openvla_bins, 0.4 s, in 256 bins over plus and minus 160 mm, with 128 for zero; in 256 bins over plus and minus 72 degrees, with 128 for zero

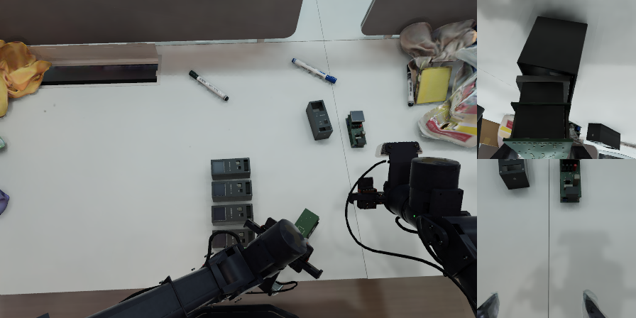R 289 50 644, -2 -23 97, 100 -4 2, 57. L 122 163 656, 54 -4 84, -75 -48 46, 34. Camera 756, 1 -38 -93

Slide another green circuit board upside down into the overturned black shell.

128 128 128 128 128 128 168 123 131 135 127 127 128 0
